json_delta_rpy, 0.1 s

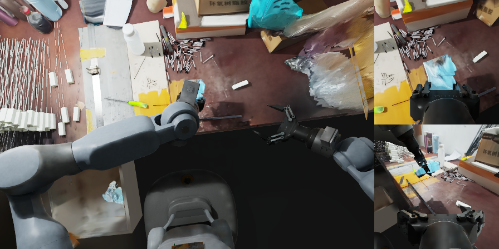R 400 -299 853, 51 66 -56, 79 -61 0, 103. L 515 -82 822, 39 -20 -90, -40 -92 3, 46. Camera 334 -26 1646, 9 -2 -100, -13 -99 1

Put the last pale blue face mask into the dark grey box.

{"left": {"grip": 0.34}}
